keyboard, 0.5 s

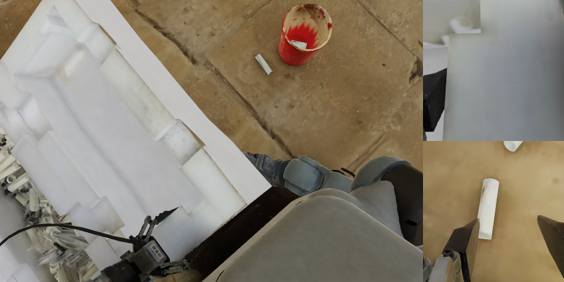R 72 1262 195, -53 82 20, 36 0 93, 52. L -42 838 12, 71 40 58, 62 2 -78, 82. Camera 1331, 0 98 22, 100 0 0

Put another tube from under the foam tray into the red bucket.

R> a5 f5 s12 x1 L> x11
